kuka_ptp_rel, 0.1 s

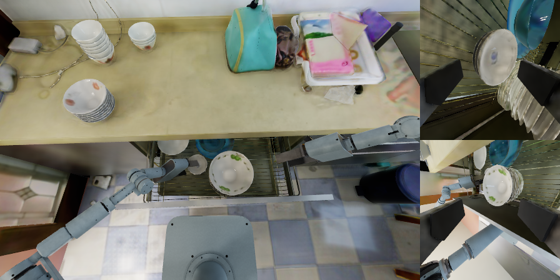R joints -34 28 46 -108 102 63 17, 466 -265 40, -6 69 -72, 6 -72 -70, 88. L joints 46 82 -41 -72 -34 37 -57, 507 99 -251, 27 -56 -78, 34 -70 62, 88. Base. Head 0 68. Camera 304 0 643, 37 0 -93, 0 -100 0

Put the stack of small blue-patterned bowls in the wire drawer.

R: GRIP(87.1)
L: PTP_REL {A1 0.19, A2 -0.19, A3 -0.20, A4 -1.20, A5 0.54, A6 0.87, A7 -0.61}
L: GRIP(87.8)
